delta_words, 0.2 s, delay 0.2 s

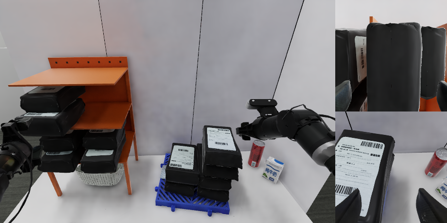R 278 329 490, -1 63 78, 100 -1 2, 55. L -402 285 419, -22 4 98, 0 -100 4, 89. Camera 683, 0 45 89, 100 1 0

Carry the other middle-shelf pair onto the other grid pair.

R right 0 close 1 L left 13 down 6 away 43 tipaway 1 cw 2 open 1
